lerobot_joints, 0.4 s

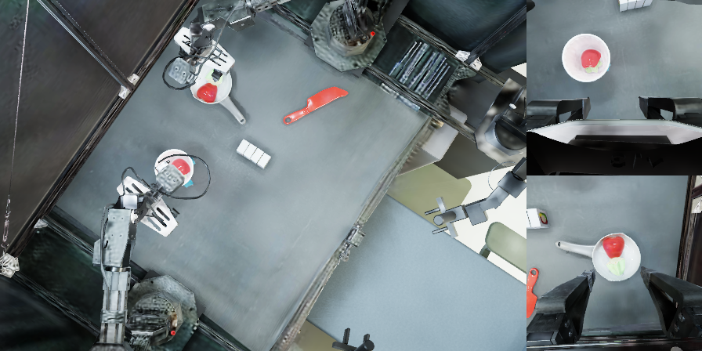R joints -42 4 10 13 63 -45, 244 -131 155, -1 28 -96, 100 -1 -2, 60. L joints 31 -20 21 -9 76 41, 130 200 225, -4 -25 -97, -99 17 0, 59. Camera -99 117 1417, 5 -9 -99, -83 -55 0
{"right_j1.pos": -41.8, "right_j2.pos": 4.2, "right_j3.pos": 10.5, "right_j4.pos": 12.8, "right_j5.pos": 63.2, "right_j6.pos": -45.1, "right_grip.pos": 99, "left_j1.pos": 31.1, "left_j2.pos": -19.5, "left_j3.pos": 20.6, "left_j4.pos": -9.2, "left_j5.pos": 75.8, "left_j6.pos": 41.3, "left_grip.pos": 97}

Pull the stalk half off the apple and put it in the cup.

{"done": true}
